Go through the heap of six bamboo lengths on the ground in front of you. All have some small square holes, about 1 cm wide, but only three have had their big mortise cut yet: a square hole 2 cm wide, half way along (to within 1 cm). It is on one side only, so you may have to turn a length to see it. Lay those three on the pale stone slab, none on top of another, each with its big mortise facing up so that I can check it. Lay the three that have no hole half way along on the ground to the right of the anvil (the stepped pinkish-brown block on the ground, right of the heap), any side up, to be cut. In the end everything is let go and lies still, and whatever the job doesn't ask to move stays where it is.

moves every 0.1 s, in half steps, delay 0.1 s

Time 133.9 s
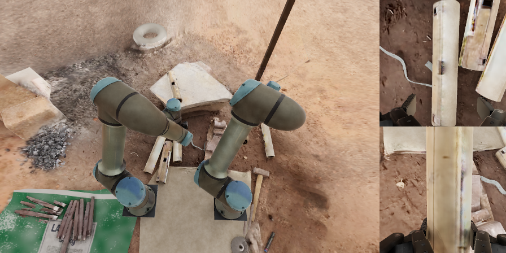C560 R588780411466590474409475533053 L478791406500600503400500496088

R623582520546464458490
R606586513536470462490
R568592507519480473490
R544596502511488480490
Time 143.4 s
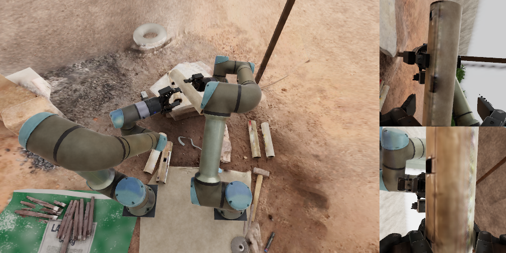C560 R490691416426455449539411522058 L487688400583514554508401514088

R597622474533478470490 L380546533430464501500
R597624476534480464490 L374550536426460499500
R597626478534482458490 L368552532422456496500
R599628483532486453490 L365552528424456495500
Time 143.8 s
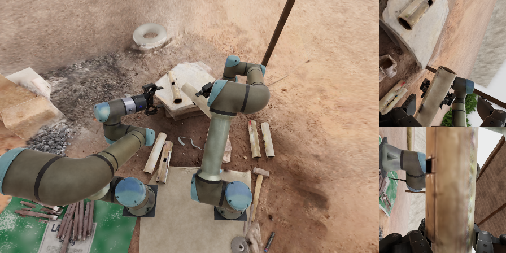C560 R508713412428482433518402506058 L465697406570540559501417556088

R601628489532490447490 L365548518424456491500
R600628493533496443490 L363548514424454489500
R602624497533502439490 L362544504425452487500
R604624499531506439490 L362544498427450487500
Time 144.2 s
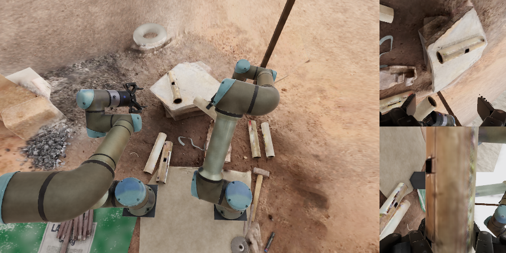C560 R526738410432521429484402485058 L439706410557564551475454585088

R610620505531512435490 L364542492429450485500
R612620507531518433490 L364540488429450483500
R616614511533526429490 L367536480429450479500
R618612511533530429490 L369534476429448479500
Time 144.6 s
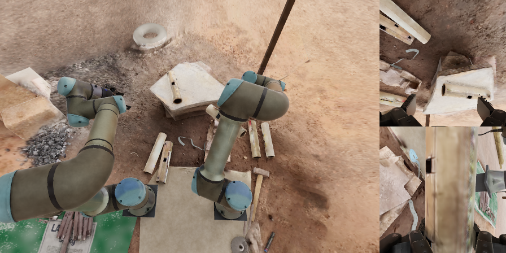C560 R546760411445561443445422470058 L414713408551579534445499584088

R622604514535538432490 L373530470429448477500
R624598514535542434490 L375526468431448475500
R622588514537548436490 L378520462431450473500
R620580513537550438490 L382518461431450473500
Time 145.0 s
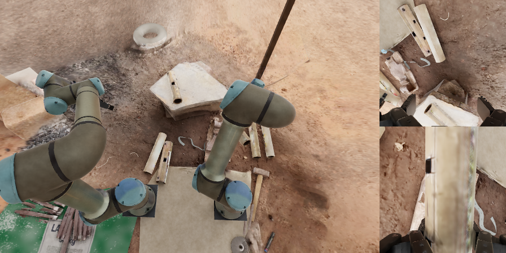C560 R568780413468591472411461475058 L391718403555582515425541552088

R602576509534548448490 L392512461435454473500
R588576506530542457490 L402510461441456473500
R554586500519528475490 L427506471457468478500
R534592498513518485490 L447504478467476482500
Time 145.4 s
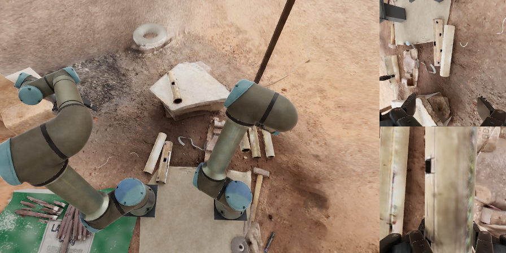C560 R586794415495600498400495498058 L371720396567575501426566508088

R512586497504506494490 L476502489484488491500
R504576496 L488502493492494496500
R500554498
R500540500
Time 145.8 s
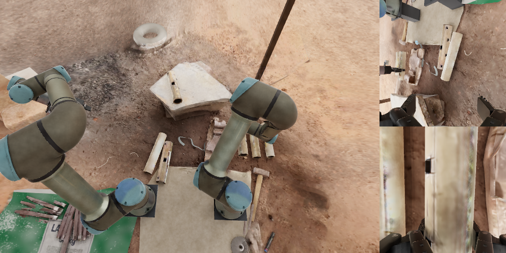C560 R589809415500600501400500503058 L366721394571571498429571495088

R502520500
R500514500
R500504500
hold
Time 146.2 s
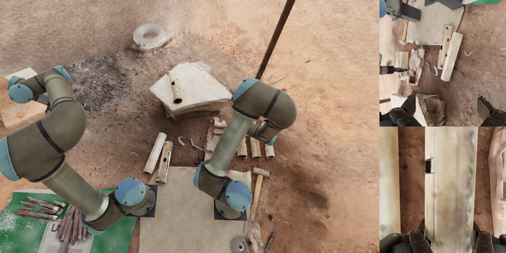C560 R589813415500600501400500503058 L366721394571571498429571495088

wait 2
R502502500
R500502500
R500502500500500500520
R500502498500500500520
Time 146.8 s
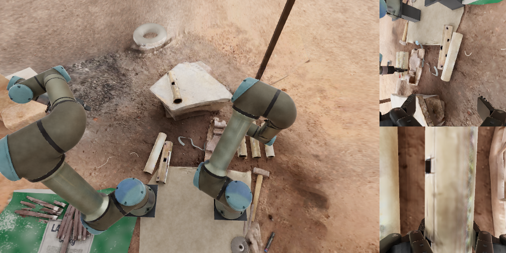C560 R589814415500600501400500503058 L366721394571570498430571495088

R500498498500500500520
R500492498500500500513
R500468500
R500448500
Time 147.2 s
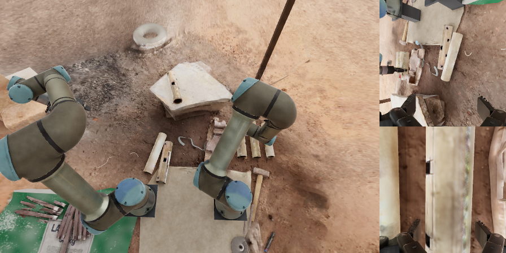C560 R589813415500600501400500503078 L366721394571570498430571495088

R496416500500498500500
R492400498500494500500
R466396490500478500509
R441408483500464500509
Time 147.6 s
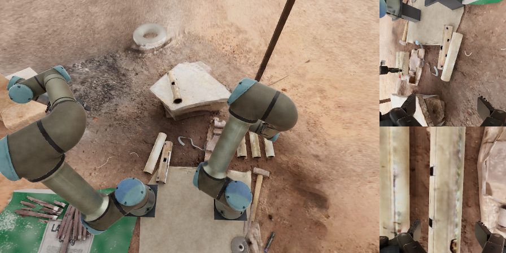C560 R588798415500600501400500500078 L366721394571570498430571495088

R401434469502442500509
R380452462502428500500
R360474454502414500500
R356480451502412500500
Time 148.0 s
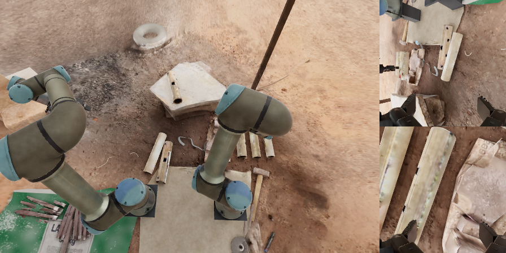C560 R570786409499600502407500463087 L366721394571570498430571495088

R352488445502410500500
R354490443502410500500
R357494439502410500500
R359496435502410500500
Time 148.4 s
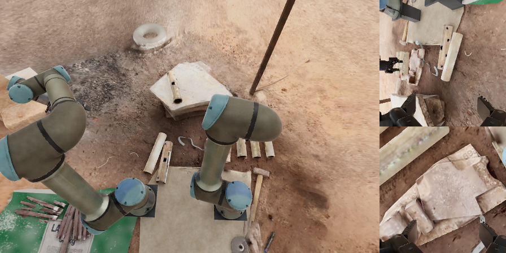C560 R544784399498600502443501418087 L366721394571570498430571495088

R359498431504410500500
R359498429504410500500
R361500428504410502500
R363502426502410500500
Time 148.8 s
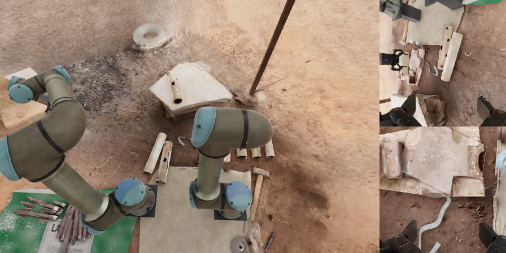C560 R518784386497600503497502400087 L366721394571570498430571495088

R367506422502410500488
R368506420502410500488
R372510416502410502489
R372512414502410502500
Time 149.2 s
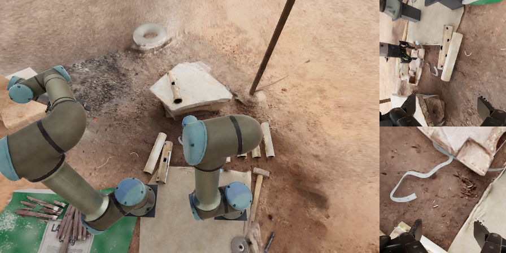C560 R493785372496600502552504415074 L366721394571570498430571495088

R378516414504410502500
R378520412504410500500
R394522419504418500500
R407520426502428500500
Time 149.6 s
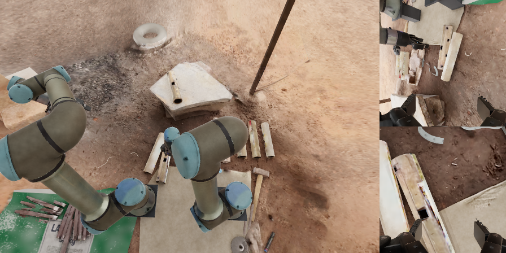C560 R471788356494600501590506457075 L366721394571570498430571495088

R438516449502450502500
R456510464500466502500
R481506485500486502500
R490502494500494500500
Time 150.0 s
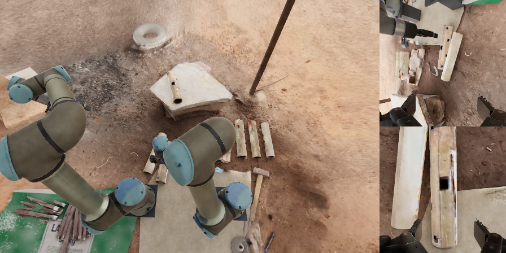C560 R460790347493600500599507486075 L366721394571570498430571495088

hold
hold
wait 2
R498512500
R498524500
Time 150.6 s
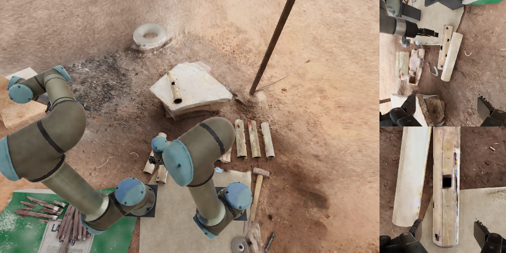C560 R459791347493600500599507488075 L366721394571570498430571495088

R496554500
R494574500
R494586498
R496582498
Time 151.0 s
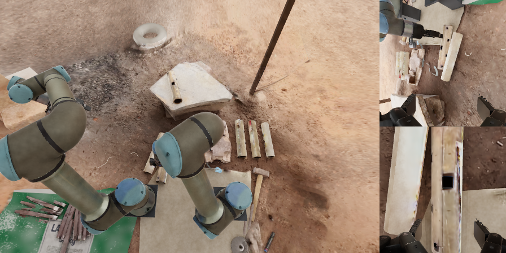C560 R458801347493600500599507488075 L366721394571570498430571495088

R496570498
R496558500
R496544500
R498540500
